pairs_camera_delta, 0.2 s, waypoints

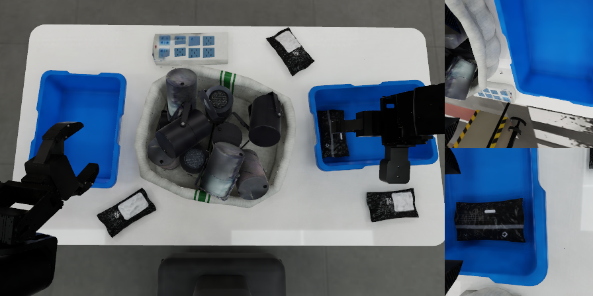R 326 -50 795, -8 1 100, -100 3 -8, 94. L -278 -14 659, 25 -55 79, -8 -83 -55, 94. Camera 874, 1 -17 -99

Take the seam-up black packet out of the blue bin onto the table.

R: position x=-1 y=+2 z=+1 rotation rx=-0.1 ry=+0.0 rz=-0.2 grip=-1 | L: position x=+0 y=+0 z=+0 rotation rx=+0.0 ry=+0.1 rz=+0.0 grip=-1
